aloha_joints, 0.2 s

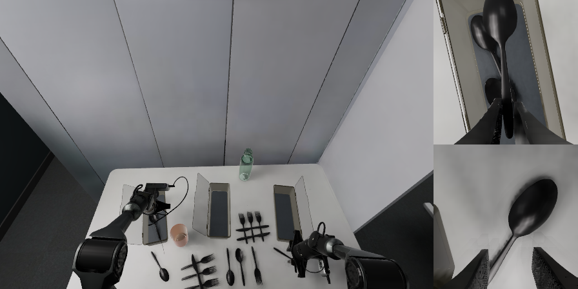R joints -6 87 -19 25 24 72, 179 -289 30, 10 16 -98, -98 17 -7, 36. L joints -6 102 -59 9 35 -13, 376 293 101, 31 9 -95, 4 -100 -8, 7. Camera -62 36 976, 68 -4 -73, -5 -100 1
[-0.103, 1.782, -1.029, 0.156, 0.607, -0.235, 0.08, -0.101, 1.519, -0.333, 0.428, 0.422, 1.250, 0.39]

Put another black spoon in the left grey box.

[-0.103, 1.782, -1.029, 0.156, 0.607, -0.235, 0.00, -0.098, 1.591, -0.315, 0.540, 0.332, 1.123, 0.40]
